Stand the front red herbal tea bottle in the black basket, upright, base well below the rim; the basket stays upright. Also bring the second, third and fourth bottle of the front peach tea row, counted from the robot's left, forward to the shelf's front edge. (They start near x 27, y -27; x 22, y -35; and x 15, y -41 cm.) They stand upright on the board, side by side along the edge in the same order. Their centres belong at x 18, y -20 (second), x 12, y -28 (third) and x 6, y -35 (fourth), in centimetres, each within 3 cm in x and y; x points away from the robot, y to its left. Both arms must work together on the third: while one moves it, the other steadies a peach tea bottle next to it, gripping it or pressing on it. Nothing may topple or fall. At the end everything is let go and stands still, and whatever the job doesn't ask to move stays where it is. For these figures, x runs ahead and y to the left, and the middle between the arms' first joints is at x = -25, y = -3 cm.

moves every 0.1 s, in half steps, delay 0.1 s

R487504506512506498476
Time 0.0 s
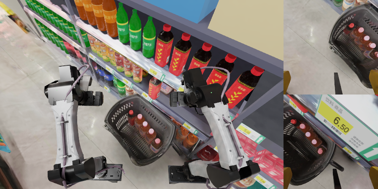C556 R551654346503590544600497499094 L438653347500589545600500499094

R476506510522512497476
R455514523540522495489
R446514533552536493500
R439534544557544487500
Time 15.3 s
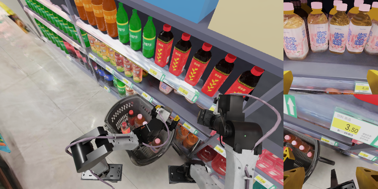C556 R574648320519583552594499467061 L541682347562515577578495438089

R500490500 L626526500532508489500
R500490500 L633532502532504487500
R500490500 L634538504530502488500
R500490500 L624532524523500492500
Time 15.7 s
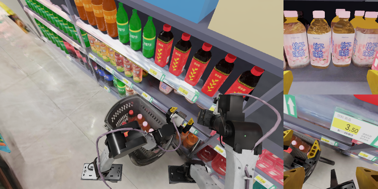C556 R574648320519583552595499468061 L562688347567496574574498433089

R500490500 L612522545518500496500
R500490500 L592498560513498496500
R500490500 L578488564509500495500
R500492500 L554484560506500498500
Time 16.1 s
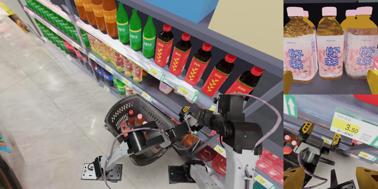C556 R574647320519583553595499468061 L581693352567489573574500433089

R500494500 L540486550
R500494500 L526490527
R500494500 L516496511
R500494500 L510502505
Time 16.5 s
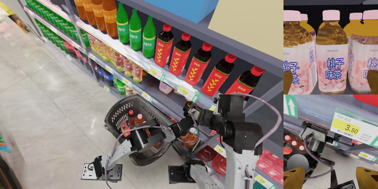C556 R574647320519583553595499468061 L586691359566487574575500433088

R500494500 L510502505
R500494500 L508502506
R500494500 L508504506
L508502506
L508502506
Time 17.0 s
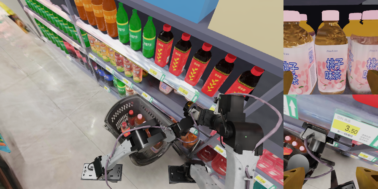C556 R574647321519582553595500468061 L587691359566487574574500433088

L508502506
L508502506
L508502506
L506502506
L504502505
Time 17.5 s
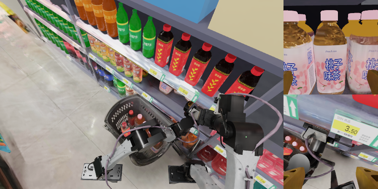C556 R574646321519582554595500468062 L587691359567487573574500433088

L501500504
hold
hold
L513508513499500503500
L525518525496498506500
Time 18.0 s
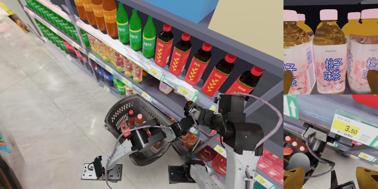C556 R574646321519582554595500468062 L588691360567487573574501432088

L542528543490500508500
L551532552486500509500
L550526555489500504500
L547520554491500499500
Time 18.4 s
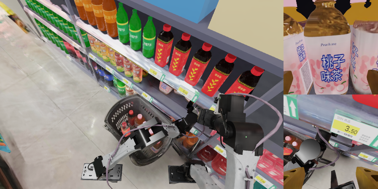C556 R574646321519582554595500467062 L595697367567497574574504433088

L543518547494502496500
L541518541496502495500
L532510532496502495500
L523504530
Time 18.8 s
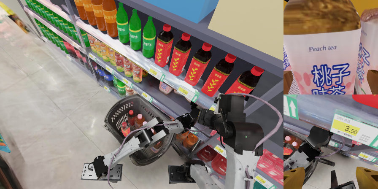C556 R574646321519582554595500467062 L603701375568499574574503432088

L510498522498500494492
L504496513498500494492
L502498506499500496494
hold
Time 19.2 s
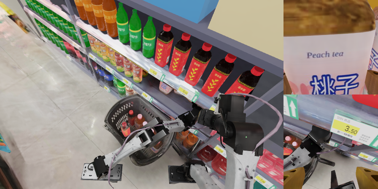C556 R574646320519582554595500467062 L605702378567499574574503433080

hold
hold
hold
hold
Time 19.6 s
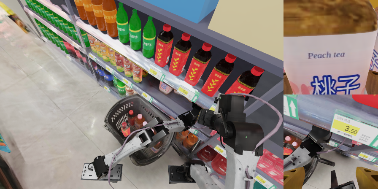C556 R574646320519582554595500467062 L605702378567499574574502433079

L502498499497502499492
L502500499497502499492
L501498497499502498484
L501498497499502498484
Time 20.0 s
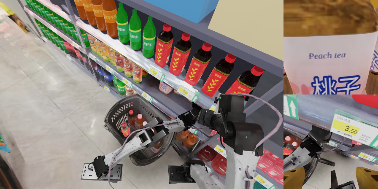C556 R574646320519582554595500467062 L605702378567499574574502433076

L501500497500502500484
L501500497500502500492
L501500497499502498492
L490474478501500496492
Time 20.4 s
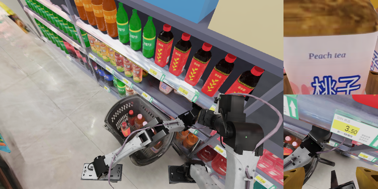C556 R574646320519582554595500467062 L605702379567499574574502433076

L478450459504500492490
L463452434502500493490
L456452420
L469452401501496496490
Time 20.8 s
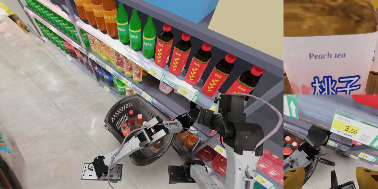C556 R574646320519582554595500467062 L601702375568498574574502432076

L483452387
L487452380
L485452374
L470452386
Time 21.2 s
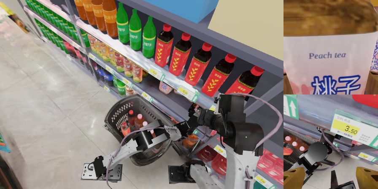C556 R574646320519582554595500467062 L596702364565498576576502435075

L454452399
L450452426
L455452448
L468452468504498494490
